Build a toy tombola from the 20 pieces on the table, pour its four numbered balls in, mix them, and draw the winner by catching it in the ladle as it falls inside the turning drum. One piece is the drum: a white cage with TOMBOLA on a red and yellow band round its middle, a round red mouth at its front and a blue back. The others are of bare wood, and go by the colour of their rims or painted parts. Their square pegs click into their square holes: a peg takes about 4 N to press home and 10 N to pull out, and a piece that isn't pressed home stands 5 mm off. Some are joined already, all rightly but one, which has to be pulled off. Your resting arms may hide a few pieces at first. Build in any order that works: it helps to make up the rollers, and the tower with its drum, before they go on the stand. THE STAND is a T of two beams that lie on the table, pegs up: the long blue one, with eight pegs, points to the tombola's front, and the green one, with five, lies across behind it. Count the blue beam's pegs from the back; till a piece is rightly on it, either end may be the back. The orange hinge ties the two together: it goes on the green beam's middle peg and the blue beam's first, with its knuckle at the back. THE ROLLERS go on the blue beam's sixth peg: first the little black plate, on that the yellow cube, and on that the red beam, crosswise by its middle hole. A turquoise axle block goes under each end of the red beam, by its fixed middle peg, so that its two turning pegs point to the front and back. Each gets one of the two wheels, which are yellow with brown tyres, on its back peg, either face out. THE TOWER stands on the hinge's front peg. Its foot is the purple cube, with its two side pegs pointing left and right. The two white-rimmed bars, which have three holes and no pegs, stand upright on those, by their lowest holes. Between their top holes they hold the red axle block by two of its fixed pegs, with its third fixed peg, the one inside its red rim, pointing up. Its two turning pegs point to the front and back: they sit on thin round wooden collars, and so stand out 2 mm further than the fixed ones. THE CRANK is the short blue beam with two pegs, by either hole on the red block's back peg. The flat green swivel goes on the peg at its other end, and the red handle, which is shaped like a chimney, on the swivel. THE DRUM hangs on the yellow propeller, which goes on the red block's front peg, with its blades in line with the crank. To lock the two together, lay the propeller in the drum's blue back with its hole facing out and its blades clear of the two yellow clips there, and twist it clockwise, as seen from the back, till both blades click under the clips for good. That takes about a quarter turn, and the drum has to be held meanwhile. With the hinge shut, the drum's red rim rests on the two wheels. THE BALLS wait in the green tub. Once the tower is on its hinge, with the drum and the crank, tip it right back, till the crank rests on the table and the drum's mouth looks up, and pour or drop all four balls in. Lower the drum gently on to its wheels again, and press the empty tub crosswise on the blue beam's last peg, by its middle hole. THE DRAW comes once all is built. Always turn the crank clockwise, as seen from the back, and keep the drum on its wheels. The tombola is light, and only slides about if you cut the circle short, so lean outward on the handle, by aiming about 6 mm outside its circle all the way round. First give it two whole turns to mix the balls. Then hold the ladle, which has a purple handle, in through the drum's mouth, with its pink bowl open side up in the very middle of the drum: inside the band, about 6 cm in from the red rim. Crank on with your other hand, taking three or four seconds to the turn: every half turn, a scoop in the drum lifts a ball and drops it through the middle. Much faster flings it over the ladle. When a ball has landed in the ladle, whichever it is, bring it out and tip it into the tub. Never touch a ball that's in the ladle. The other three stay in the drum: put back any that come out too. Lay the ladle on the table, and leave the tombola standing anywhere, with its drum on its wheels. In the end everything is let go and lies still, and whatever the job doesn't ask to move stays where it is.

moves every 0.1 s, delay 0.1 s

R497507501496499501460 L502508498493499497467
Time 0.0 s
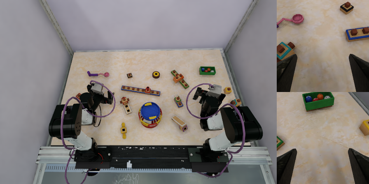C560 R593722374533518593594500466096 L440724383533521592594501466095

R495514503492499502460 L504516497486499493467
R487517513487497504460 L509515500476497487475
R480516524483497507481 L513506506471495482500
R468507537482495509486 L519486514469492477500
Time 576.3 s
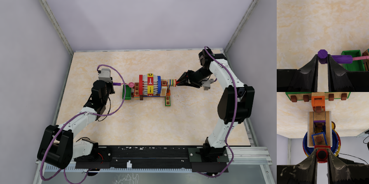C560 R547703377448585502494499400017 L450703385508528596600500492016

R504527525503501497490
R505534524503501495490
R505539521503501494490
R505544513501500493490
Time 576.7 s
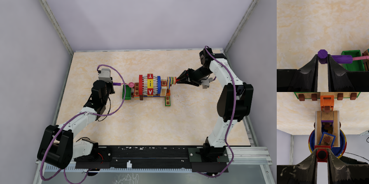C560 R547704382445583506493502400017 L450703385508528596600500492016

R504548505499500493490
R504549495496500493490
R503549488494500493490
R503545481493500493490
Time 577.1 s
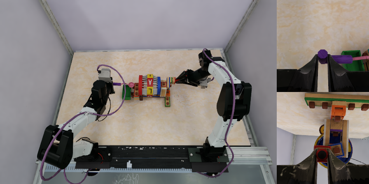C560 R547710384445583510492507401017 L450703385508528596600500492016

R502538479494500493490
R502529477495500493490
R502519476497500493490
R503510477499500493490
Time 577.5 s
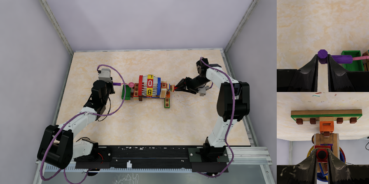C560 R546719376445583503493499400017 L450703385508528596600500492016

R503507476498500492490
R504500477498499492490
R504493480498499492490
R504495487499499493490
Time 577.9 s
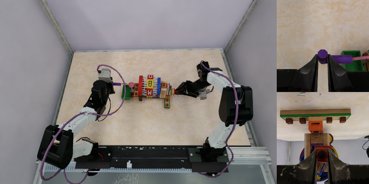C560 R546718371445584503492499400017 L450703385508528596600500492016

R503498494501499494490
R504503498501500494490
R504506499501500494490
R504506499501500494490
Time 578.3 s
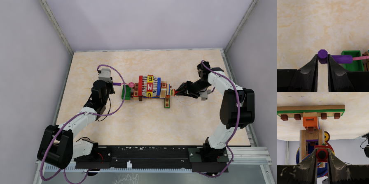C560 R546716368446584502493498400017 L450703385508528596600500492016

R504506499501500494490
R504506499501500494490
R504506499501500494490
R504506500501500494490
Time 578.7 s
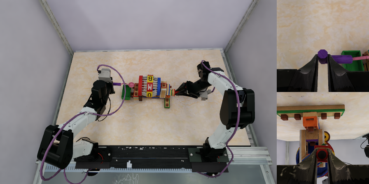C560 R546716368446584503493498400017 L450703385508528596600500492016

R504506500500500495490
R504507500499500496490
R504506499499500497490
R503506499499500497490
